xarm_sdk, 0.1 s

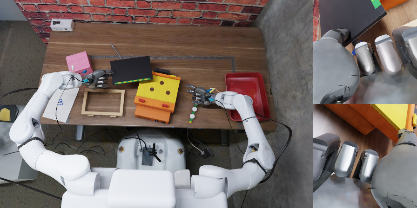R 534 -212 92, 37 91 -18, 6 17 98, 61, tips -26 -121 250, -25 -196 252, -3 -137 150, 18 -140 143, 34 -152 127. L 596 219 156, 31 -95 -9, -7 7 -100, 5, tips -39 159 232, -40 170 232, -19 146 142, 0 150 132, 19 159 122. Camera 29 -29 1306, 32 0 -95, 3 -100 1
right.set_servo_cartesian([533.8, -211.6, 92.1, 100.3, 0.5, 158.1])
right.set_gripper_position(555)
right.move_thumb(-26.2, -121.3, 250.4)
right.move_index(-25.1, -195.5, 251.5)
right.move_middle(-3.4, -137.1, 149.9)
right.move_ring(18.2, -140.1, 142.8)
right.move_little(34.1, -151.8, 126.8)
left.set_servo_cartesian([596.5, 219.2, 156.5, -94.9, -2.6, -161.5])
left.set_gripper_position(45)
left.move_thumb(-39.5, 158.6, 231.8)
left.move_index(-39.7, 169.8, 231.8)
left.move_middle(-19.0, 145.6, 141.8)
left.move_ring(-0.2, 150.5, 131.6)
left.move_little(19.0, 158.8, 122.1)

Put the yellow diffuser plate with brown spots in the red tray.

right.set_servo_cartesian([533.8, -211.7, 92.0, 100.3, 0.5, 158.1])
right.set_gripper_position(563)
right.move_thumb(-26.1, -121.5, 250.4)
left.set_servo_cartesian([599.3, 241.3, 155.8, -94.9, -2.6, -157.8])
left.set_gripper_position(0)
left.move_thumb(-39.5, 158.4, 231.8)
left.move_index(-39.6, 169.6, 231.7)
